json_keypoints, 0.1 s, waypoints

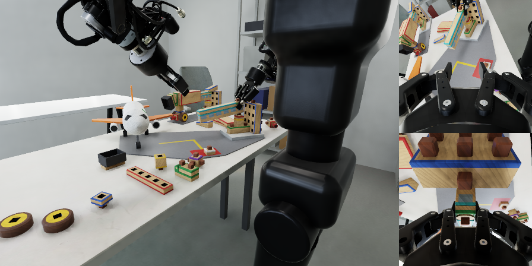R 336 -212 133, 30 47 -83, -85 53 0, 32. L 317 142 234, 14 -81 -57, -92 10 -37, 50. Camera -131 587 296, 62 -73 -29, -77 -64 0
{"right": {"points": [300.8, -268.3, 232.3, 358.4, -225.7, 132.5, 314.2, -198.0, 132.5]}, "left": {"points": [300.5, 239.1, 301.8, 285.1, 145.3, 220.7, 349.9, 138.5, 246.4]}}

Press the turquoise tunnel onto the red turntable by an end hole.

{"right": {"points": [298.2, -270.6, 230.6, 341.1, -220.2, 130.0, 324.1, -209.5, 130.1]}, "left": {"points": [300.3, 238.8, 301.6, 284.3, 144.9, 220.2, 350.8, 138.2, 246.6]}}
